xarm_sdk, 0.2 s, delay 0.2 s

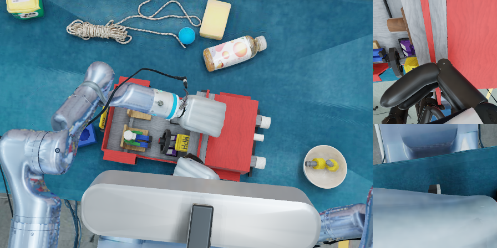R 259 -3 125, -16 2 -99, 13 99 0, 15, tips -28 100 106, -50 113 131, -53 87 95, -55 85 65, -70 83 53. L 377 -15 154, -34 6 -94, -14 -99 -1, 16, tips 19 102 110, 43 112 135, 38 76 82, 48 74 63, 62 70 51. Camera 222 6 1112, 17 2 -99, 12 -99 0
right.set_servo_cartesian([259.0, -2.6, 125.3, 179.9, -9.6, 172.8])
right.set_gripper_position(137)
right.move_thumb(-28.3, 100.3, 106.0)
right.move_index(-50.1, 112.8, 130.9)
right.move_middle(-52.5, 86.8, 95.1)
right.move_ring(-55.1, 84.7, 64.8)
right.move_little(-70.4, 82.6, 53.0)
left.set_servo_cartesian([377.4, -15.0, 154.0, -179.4, 20.1, -8.1])
left.set_gripper_position(140)
left.move_thumb(18.8, 101.7, 110.0)
left.move_index(43.5, 111.8, 135.5)
left.move_middle(38.1, 75.7, 82.3)
left.move_ring(48.3, 74.5, 63.3)
left.move_little(62.3, 70.0, 51.0)

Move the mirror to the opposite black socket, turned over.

right.set_servo_cartesian([260.3, -0.4, 128.0, 179.2, -9.2, 172.6])
right.set_gripper_position(262)
right.move_thumb(-29.6, 99.6, 108.4)
right.move_index(-50.8, 116.5, 132.5)
left.set_servo_cartesian([377.5, -17.4, 157.1, -179.8, 20.1, -8.4])
left.set_gripper_position(210)
